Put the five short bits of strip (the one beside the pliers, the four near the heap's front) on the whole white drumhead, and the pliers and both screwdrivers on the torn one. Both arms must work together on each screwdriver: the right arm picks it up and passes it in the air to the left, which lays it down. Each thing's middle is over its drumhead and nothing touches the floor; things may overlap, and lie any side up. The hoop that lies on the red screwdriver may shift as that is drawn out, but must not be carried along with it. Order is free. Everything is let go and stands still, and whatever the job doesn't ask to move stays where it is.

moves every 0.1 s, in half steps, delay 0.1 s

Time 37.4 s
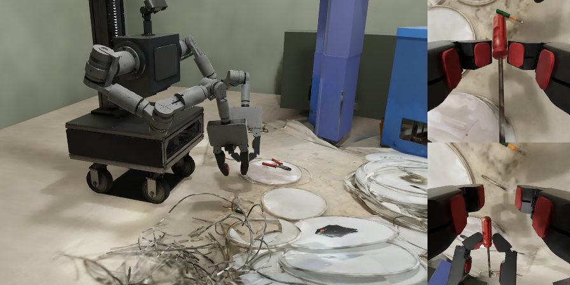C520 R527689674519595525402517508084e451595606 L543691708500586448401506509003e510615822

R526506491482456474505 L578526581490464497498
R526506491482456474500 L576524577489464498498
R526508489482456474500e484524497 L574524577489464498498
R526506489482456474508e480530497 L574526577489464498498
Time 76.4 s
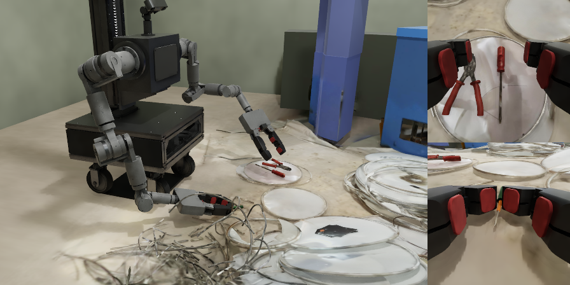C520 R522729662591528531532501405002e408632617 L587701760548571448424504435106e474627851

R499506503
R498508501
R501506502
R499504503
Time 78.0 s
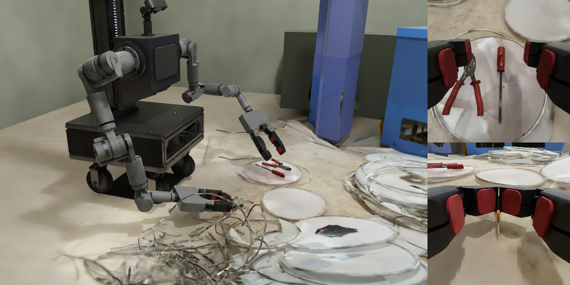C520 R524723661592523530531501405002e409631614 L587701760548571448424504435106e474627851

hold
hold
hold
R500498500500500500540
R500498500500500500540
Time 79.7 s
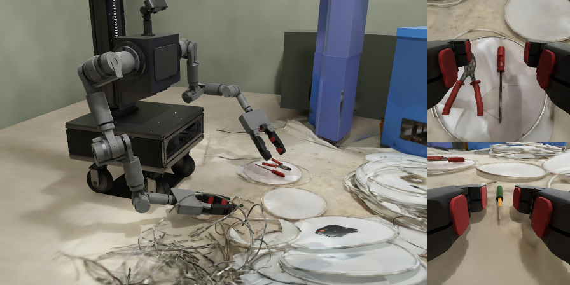C520 R519728662591526532533501405019e407632616 L587701760548571448424504435106e474627851

R500500500
R500500500500500500507
R499508496500500500513
R498504501500500500514
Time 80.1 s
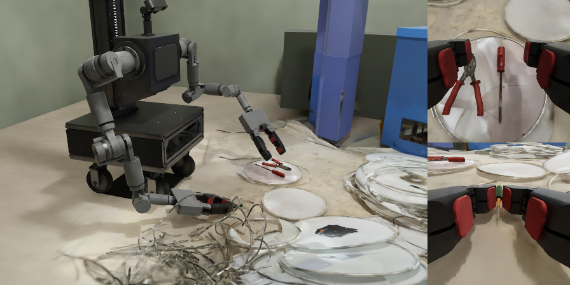C520 R520728662591526532533500405022e407633617 L587701760548571448424504435106e474627851

R499500503500500500511
hold
hold
R499502498500500500506
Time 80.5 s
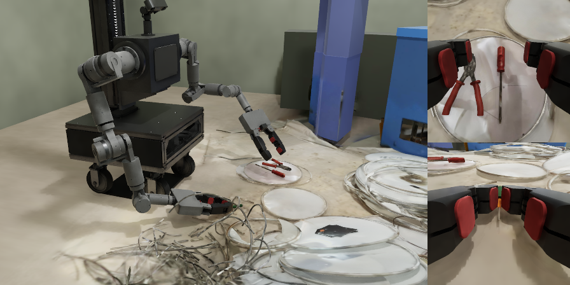C520 R519728662591526532533501406022e406633618 L587701760548571448424504435106e474627851

hold
Re505498490
Re506496487
R499502498499500503507e500498489
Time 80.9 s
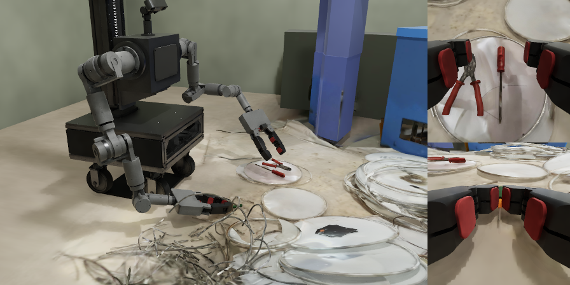C520 R519728663591526532533501406023e406633618 L587701760548571448424504435106e474627851

Re499498490
Re501500504
R497502503e503502508
R493506505e500502506
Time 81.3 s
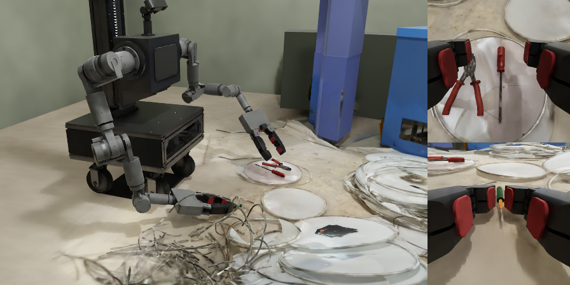C520 R519728662591526532533501406021e406633617 L587701760548571448424504435106e474627851

R497504503e502502506
R496504501
R496504501500500500506
R497502503e500502506
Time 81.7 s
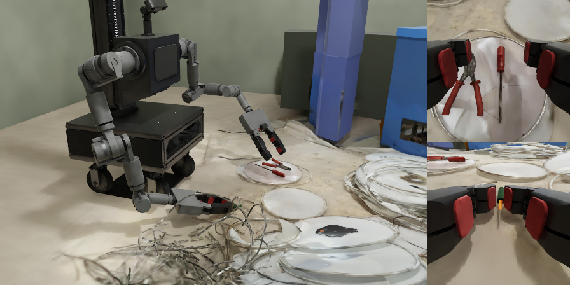C520 R520728662591526532533501406022e407633617 L587701760548571448424504435106e474627851

R496502501e507498495
hold
hold
hold
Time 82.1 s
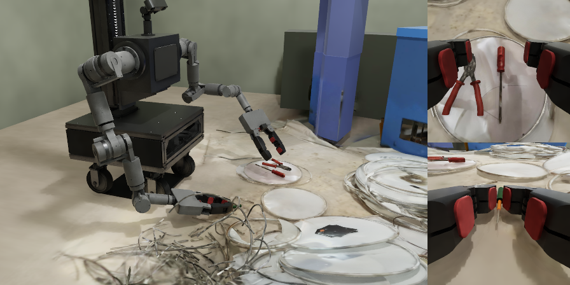C520 R519728662591526532533501405021e407633617 L587701760548571448424504435106e474627851

hold
hold
R498502501500500500505
hold
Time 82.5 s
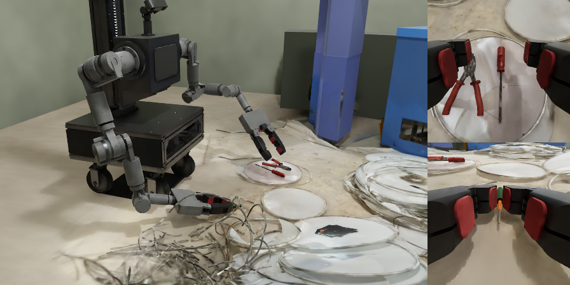C520 R519728662591526532533501405020e407633617 L587701760548571448424504435106e474627851

hold
hold
hold
R500502500500500500484
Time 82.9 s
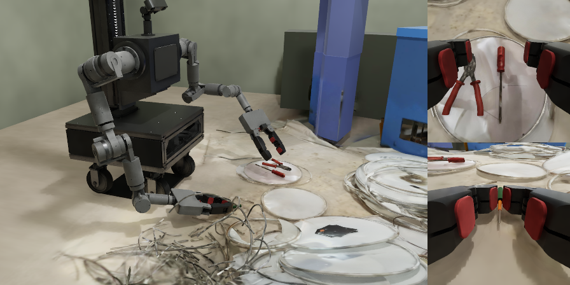C520 R519728662591526532532501405021e407633618 L587701760548571448424504435106e474627851

R500502500500500500483
R498502501e506498492
R500502500e507496489
R502502499498500501500e501498491
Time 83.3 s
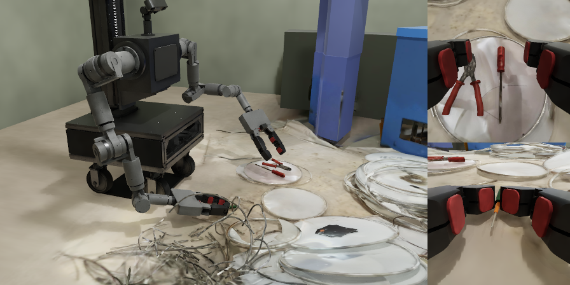C520 R519729663591526532533501405002e407633618 L587701760548571448424504435106e474627851

R500504500e498498488
R497504499
Re500498494
hold
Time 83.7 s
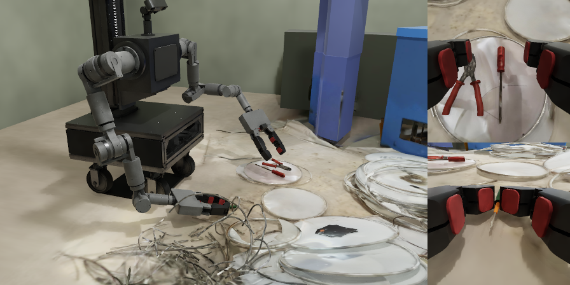C520 R519729663591526532533501405002e408633618 L587701760548571448424504435106e474627851

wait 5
R500500500e507496491
R500496500e509496488
R502492499
R502490499501500497498
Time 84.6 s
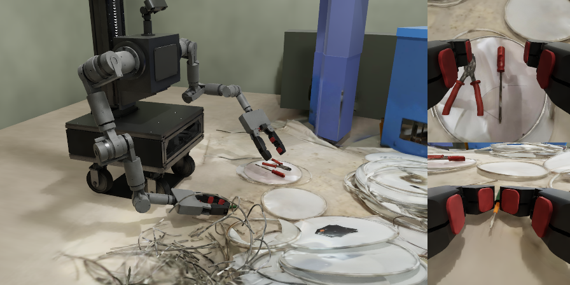C520 R519729663591527532533500406002e408632616 L587701760548571448424504435106e474627851

R504482499
R503478501501500496498e510494486
R504476501502500495498e506498494
R506476498502500495498
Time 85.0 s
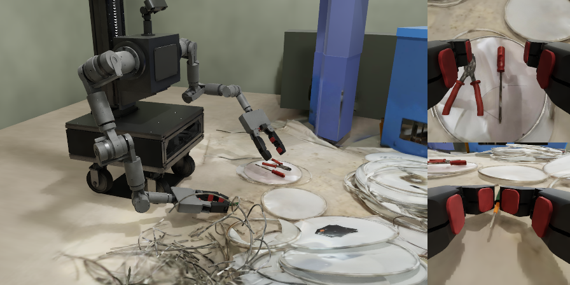C520 R520724663592524532533501405002e409631614 L587701760548571448424504435106e474627851

R501488497
hold
hold
hold
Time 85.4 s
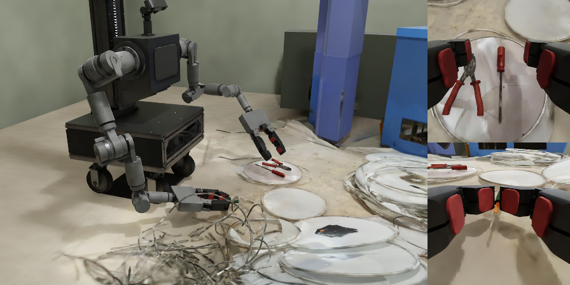C520 R520723663592522533533501406002e412630610 L587701760548571448424504435106e475626852

R514482516498490505498 L483484476501518496500
R528460537497482510498 L466470453502536493500
R538444542496476508498 L454460438501548491500
R542440540494474508498 L450450426503554490500
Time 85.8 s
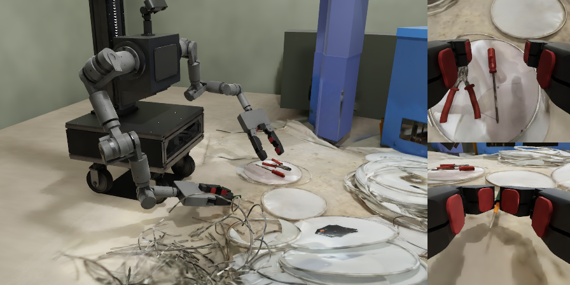C520 R526713671585528544546501411002e424619598 L578695749535570438409509459106e484619857

R532432537498474505498 L447448423503556490500
R522424532500472500498 L449448423502556489500
R511418524502472495498 L447448423503556490500
R505414520506474492498 L447448423503556490500
